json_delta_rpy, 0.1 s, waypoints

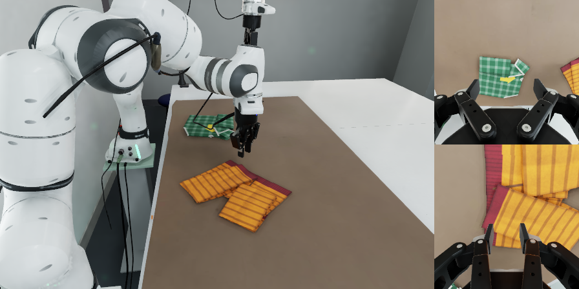R 451 3 110, 0 -1 -100, -70 -71 1, 39. L 526 411 342, -4 -1 -100, 1 -100 1, 88. Camera 297 -800 595, 7 87 -49, 100 -8 0

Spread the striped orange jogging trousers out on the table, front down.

{"right": {"position": {"x": -1.6, "y": 38.0, "z": -17.6}, "rotation": {"roll": 0.1, "pitch": -0.8, "yaw": 0.7}}}
